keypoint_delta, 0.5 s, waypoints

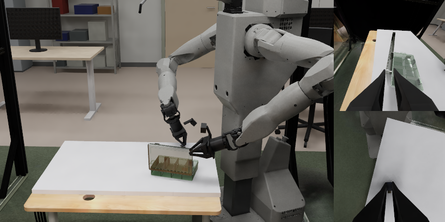R 88 863 1869, 37 92 9, 23 1 -97, 13. L 106 726 1486, -91 39 17, 14 -10 99, 20. Camera 881, 0 34 94, 100 0 0

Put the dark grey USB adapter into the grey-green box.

R455432430517496468503496492 L499499499501501497502501506
